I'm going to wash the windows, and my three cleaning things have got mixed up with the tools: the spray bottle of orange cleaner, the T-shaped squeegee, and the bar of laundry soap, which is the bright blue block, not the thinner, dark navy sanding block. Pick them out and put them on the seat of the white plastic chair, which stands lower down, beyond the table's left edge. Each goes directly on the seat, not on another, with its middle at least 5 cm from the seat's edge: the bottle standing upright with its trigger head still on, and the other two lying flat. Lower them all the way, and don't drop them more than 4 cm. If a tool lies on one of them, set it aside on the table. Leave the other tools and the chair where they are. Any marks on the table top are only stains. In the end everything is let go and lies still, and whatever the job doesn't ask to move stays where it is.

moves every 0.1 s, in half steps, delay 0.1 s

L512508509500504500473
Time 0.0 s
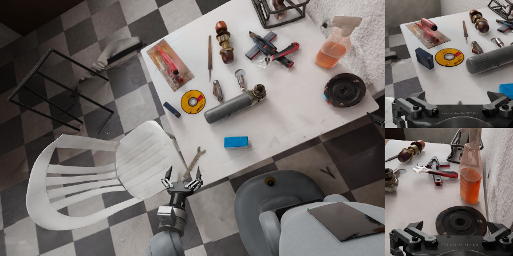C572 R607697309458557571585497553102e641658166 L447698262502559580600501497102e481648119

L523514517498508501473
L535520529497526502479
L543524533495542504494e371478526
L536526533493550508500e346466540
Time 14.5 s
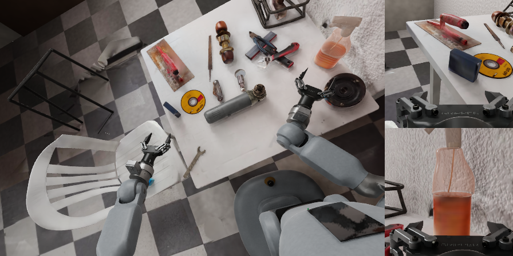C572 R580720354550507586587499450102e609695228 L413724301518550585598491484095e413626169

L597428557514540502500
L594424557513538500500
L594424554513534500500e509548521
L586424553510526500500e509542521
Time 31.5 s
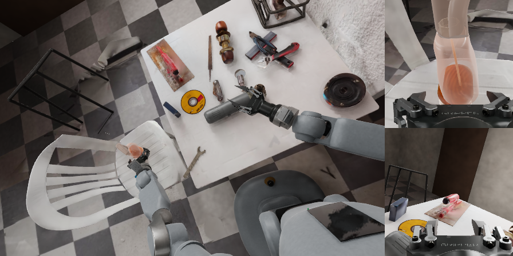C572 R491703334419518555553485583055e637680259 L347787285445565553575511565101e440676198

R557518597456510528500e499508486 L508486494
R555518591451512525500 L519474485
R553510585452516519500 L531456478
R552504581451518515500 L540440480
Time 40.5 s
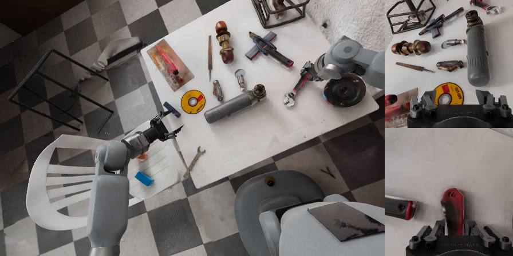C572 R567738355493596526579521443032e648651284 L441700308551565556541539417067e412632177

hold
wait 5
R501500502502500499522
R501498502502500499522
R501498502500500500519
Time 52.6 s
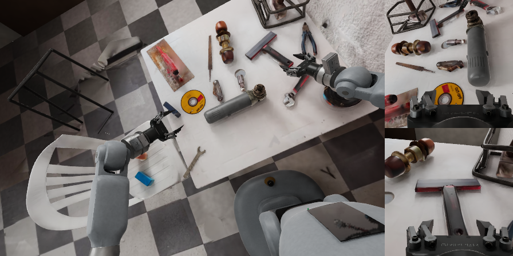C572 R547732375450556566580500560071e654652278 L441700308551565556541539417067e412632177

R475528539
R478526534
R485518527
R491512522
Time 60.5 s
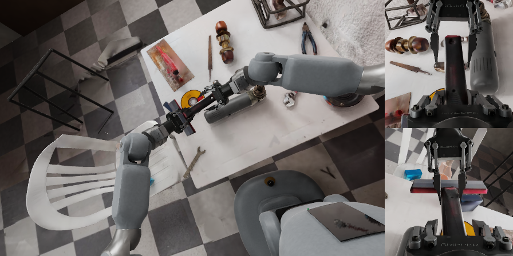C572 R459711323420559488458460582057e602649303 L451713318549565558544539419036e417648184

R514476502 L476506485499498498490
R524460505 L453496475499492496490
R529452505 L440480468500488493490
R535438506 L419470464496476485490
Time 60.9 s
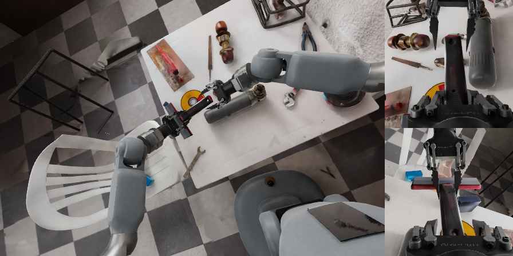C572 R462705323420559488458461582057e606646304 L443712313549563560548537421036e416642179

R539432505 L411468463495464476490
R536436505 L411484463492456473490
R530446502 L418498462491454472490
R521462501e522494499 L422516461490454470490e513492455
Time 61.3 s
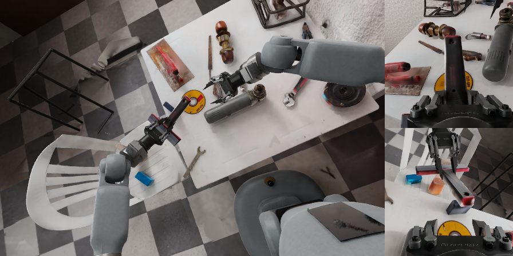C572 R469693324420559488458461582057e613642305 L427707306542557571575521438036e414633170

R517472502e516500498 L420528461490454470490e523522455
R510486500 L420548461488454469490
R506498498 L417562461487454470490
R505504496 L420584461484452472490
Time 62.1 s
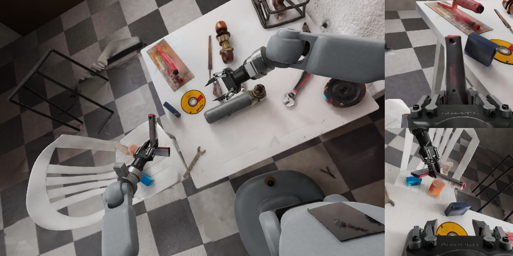C572 R471689325420559488458460582057e615641305 L399734292516561578598481494036e423645161

R504504499 L453620458480464487490e537568509
R504504499 L465620454481468495490
L464620450480470503490
L477622444480474510490
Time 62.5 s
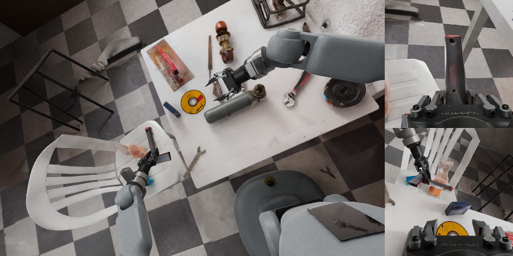C572 R471689325420559487458461582057e615641305 L389761281499572569594478524036e431659163

L480620445482476516490
L490620447487480520490
L492620450489482521490
L497618457491488514490
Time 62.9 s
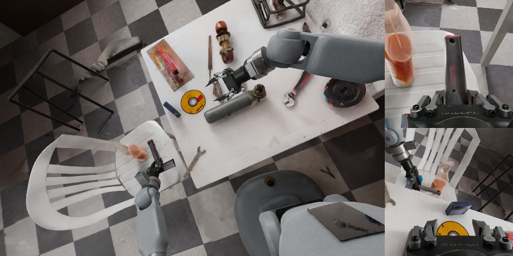C572 R471689324420559487458461582057e616641305 L385786271478577560591495540036e439669166

L500608467496492508490e545556546
L496590478499494506490e536546553
L499580483
L495554491
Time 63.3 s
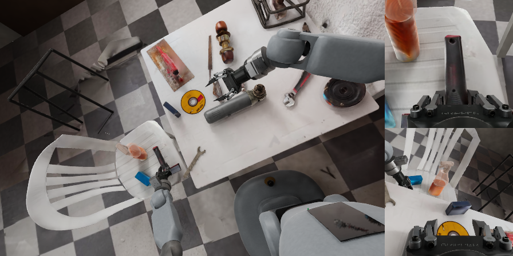C572 R471689324420559487458461582057e616641305 L386804267473576559590499543036e446678174

L495536494
L499520496
L500510500
L503506500
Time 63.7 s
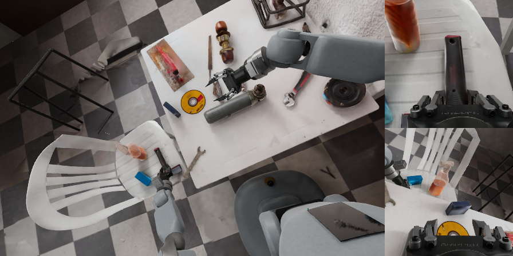C572 R471689324420559487458461582057e616641305 L385808266472577558590499544036e448680180

L503504500
L506504501
L506502501
L504502499
L506502501
L506502501
L506502501
L504502499
L503502500
L503502500
L503502500
L503502500
L503502500
L503502500
L503502500
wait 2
L503500500497500500522
L503496500497500500522
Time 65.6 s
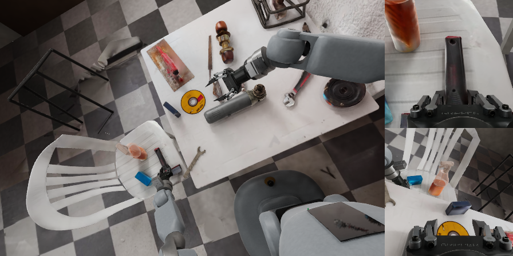C572 R471689324420559487458461582057e616641305 L385809266472577557590499544037e448680180

L500494503500500500519
L494496499501500502507
L495484494
L497474490
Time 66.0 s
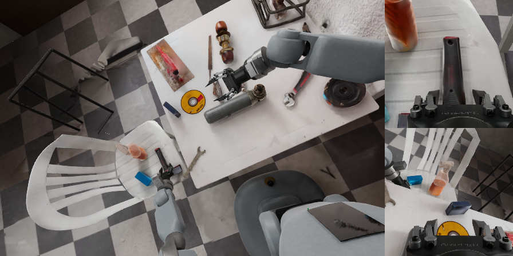C572 R471689324420559487458461582057e616641305 L386808266473577557590499544057e447679177

L500454487
L503442488
L509424486
L513414485
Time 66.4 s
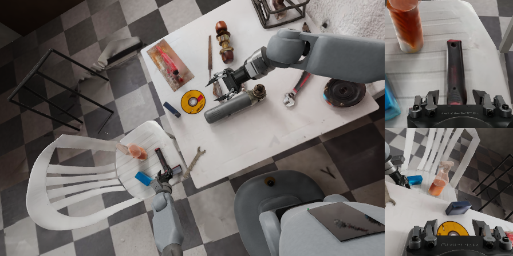C572 R471689324420559487458461582057e616641305 L387799261472578556590500544057e446674166

L513408487
L512408493
L509420495
L507432500
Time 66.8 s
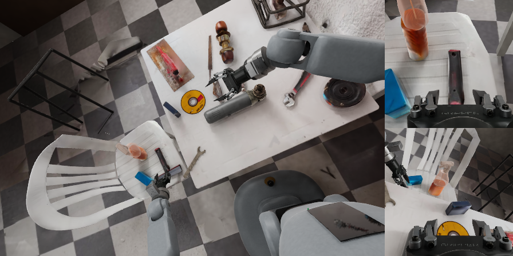C572 R471689324420559487458461582057e616641305 L389783257472577557590500544057e444666153

L504452499e504480472
L503462500e505488481
L501480502
L500490503
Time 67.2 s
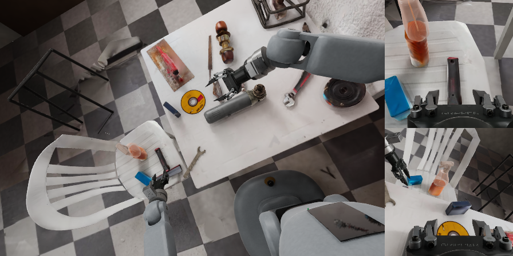C572 R471689324420559487458461582057e616641305 L390776257473577557590500544057e444662148

L497496502
L497496502
L496496501
L496496501
L496496501
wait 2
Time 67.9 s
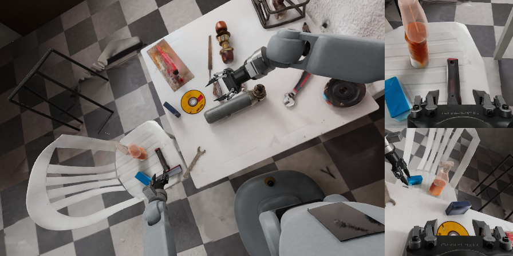C572 R471689324420559487458461582057e616641305 L390775257472577557590500544057e444662148

hold
hold
hold
hold
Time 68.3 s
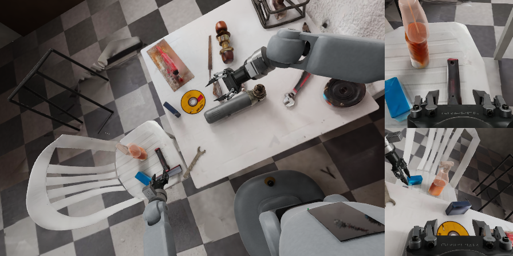C572 R471689324420559487458461582057e616641305 L390775257472577557590500544057e444662148

hold
hold
hold
hold
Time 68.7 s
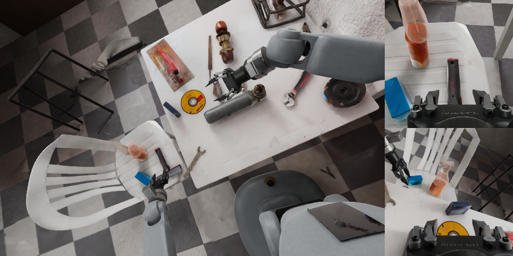C572 R471689324420559487458461582057e616641305 L390775257472577557590500544057e444662148

hold
hold
hold
hold
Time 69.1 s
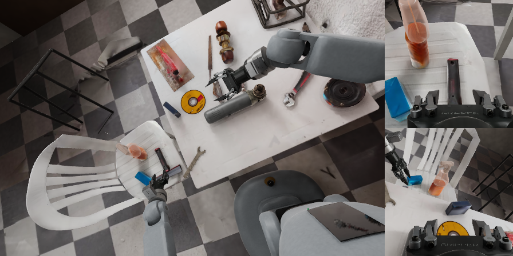C572 R471689324420559487458461582057e616641305 L390775257472577557590500544057e444662148

done
